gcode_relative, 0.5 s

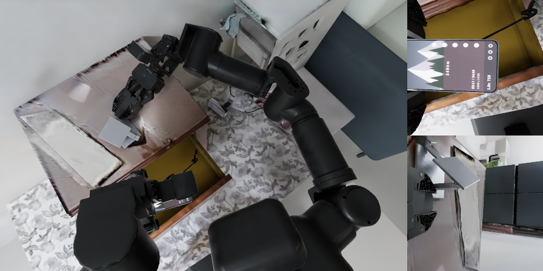R 564 83 520, -14 92 -36, 99 15 1, 0. L 297 143 520, 8 -1 -100, -94 33 -7, 73. Camera 176 53 1167, 27 -19 -94, -59 -81 0

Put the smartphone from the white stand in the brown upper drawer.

T2 G91 G1 X-35.3 Y14.9 Z-15.7 A-0.1 B3.4 C5.4 S31.9
